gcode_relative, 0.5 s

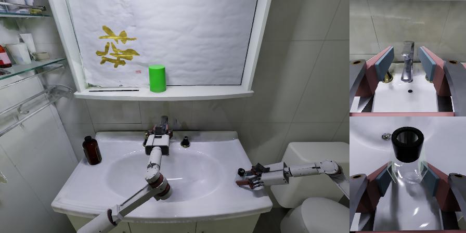R 624 -286 20, 38 66 -65, 86 -50 0, 44. L 759 74 209, 99 0 -13, 0 -100 0, 45. Base. Head 0 30. Camera 109 0 643, 87 2 -50, 1 -100 -1

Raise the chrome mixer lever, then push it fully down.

T1 G91 G1 X-0.1 Y0.2 Z-0.5 A0.0 B0.0 C0.0 S69.9
T2 G91 G1 X0.0 Y0.0 Z0.0 A0.0 B0.0 C0.0 S45.9
